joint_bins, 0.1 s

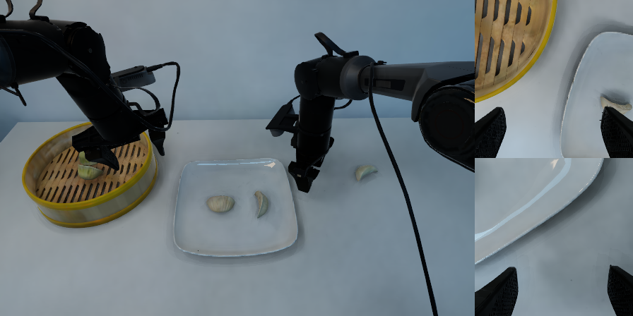R joints 21 125 -95 -4 67 -38, 397 -158 48, -3 -7 -100, 87 -50 1, 70. L joints -18 98 -76 -3 57 -34, 359 163 151, 22 -8 -97, 26 -96 13, 74. Camera -27 -13 513, 72 0 -70, -1 -100 -2

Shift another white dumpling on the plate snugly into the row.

121 128 128 129 127 130 191 122 137 120 127 131 128 191
